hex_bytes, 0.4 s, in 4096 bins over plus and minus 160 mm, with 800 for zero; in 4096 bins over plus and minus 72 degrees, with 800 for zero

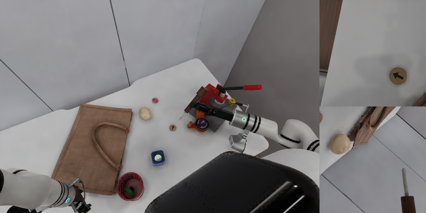R 122 558 337, -93 2 37, -27 -73 -63, 17. L -260 689 42, 0 100 0, -66 0 75, 51. Camera 776, 0 86 51, 100 0 0

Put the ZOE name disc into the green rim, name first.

800800800800800800FEF97C805A4F7F58097EF3F8
